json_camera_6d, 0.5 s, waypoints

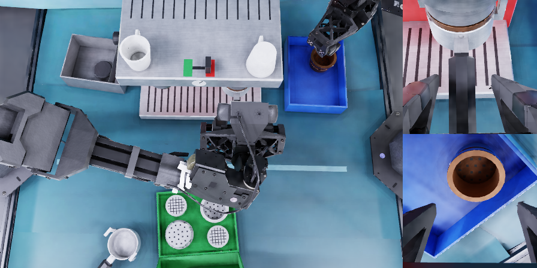R 284 -199 780, 3 28 96, 74 -65 17, 65. L 73 -42 718, 4 -64 76, 100 3 -2, 41. Camera 801, -1 -27 -96
{"right": {"position": [0.284, -0.199, 0.780], "rotation": [-0.669, -0.707, 0.231, 0.743, -0.649, 0.166], "gripper": 0.065}, "left": {"position": [0.073, -0.042, 0.718], "rotation": [0.005, -0.765, -0.644, 0.999, 0.027, -0.025], "gripper": 0.041}}

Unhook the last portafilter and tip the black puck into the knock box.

{"right": {"position": [0.284, -0.199, 0.780], "rotation": [-0.669, -0.706, 0.232, 0.742, -0.649, 0.166], "gripper": 0.064}, "left": {"position": [0.071, -0.052, 0.727], "rotation": [0.001, -0.766, -0.643, 1.000, 0.016, -0.017], "gripper": 0.042}}
